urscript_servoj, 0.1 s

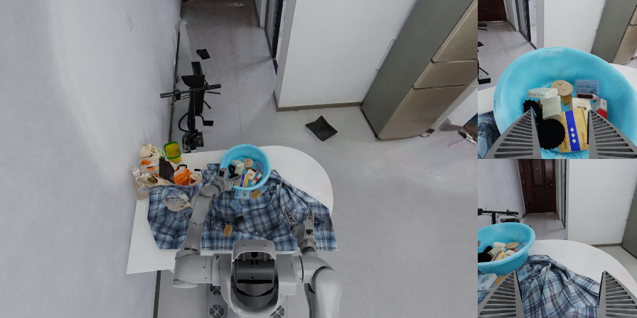R joints -127 4 7 -163 5 -17 7, 343 -257 223, 94 1 -35, 0 -100 -1, 119. L joints 46 12 7 -129 -14 77 -11, 598 79 159, 71 -38 -59, -42 -90 8, 78. Camera -160 44 1444, 56 0 -83, 0 -100 0
servoj([-2.2118, 0.0733, 0.1301, -2.8432, 0.0843, -0.2905, 0.1146]) # right
rq_move(2) # right
servoj([0.7966, 0.2125, 0.1271, -2.2570, -0.2420, 1.3450, -0.1923]) # left
rq_move(90) # left

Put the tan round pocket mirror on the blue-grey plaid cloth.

servoj([0.4797, 0.3014, 0.2782, -1.9599, -0.4115, 1.3872, -0.1360]) # left
rq_move(88) # left
